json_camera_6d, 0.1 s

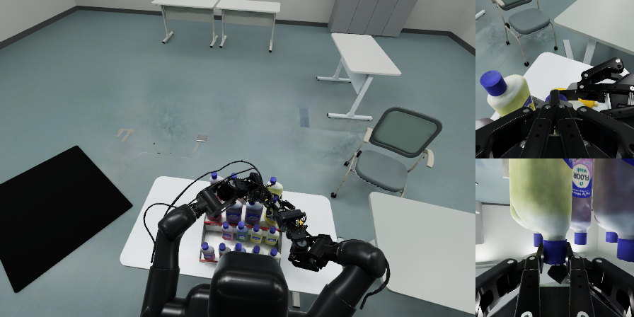R 172 190 1013, -22 -55 80, -97 15 -16, 30. L 166 171 996, 76 19 62, 32 73 -61, 0. Camera 1223, 3 -65 -76
{"right": {"position": [0.172, 0.190, 1.013], "rotation": [0.036, 0.819, 0.573, -0.975, 0.155, -0.161], "gripper": 0.030}, "left": {"position": [0.166, 0.171, 0.996], "rotation": [0.564, -0.661, -0.494, 0.316, 0.726, -0.610], "gripper": 0.000}}

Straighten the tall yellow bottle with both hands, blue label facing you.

{"right": {"position": [0.173, 0.185, 1.006], "rotation": [0.036, 0.821, 0.570, -0.974, 0.156, -0.163], "gripper": 0.010}, "left": {"position": [0.165, 0.174, 0.996], "rotation": [0.569, -0.659, -0.492, 0.313, 0.726, -0.612], "gripper": 0.000}}
